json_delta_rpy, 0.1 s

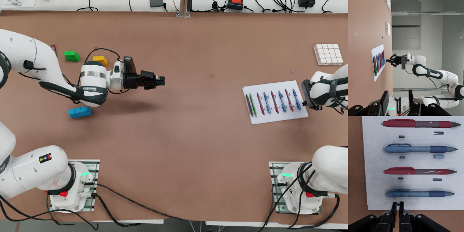R 368 -632 37, 0 0 -100, 99 13 0, 9. L 412 107 195, -1 -100 0, 0 0 100, 36. Camera -38 56 1038, 32 0 -95, 0 -100 0

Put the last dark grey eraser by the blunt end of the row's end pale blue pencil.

{"right": {"position": {"x": 0.1, "y": -0.1, "z": -0.5}, "grip": 0.00}}
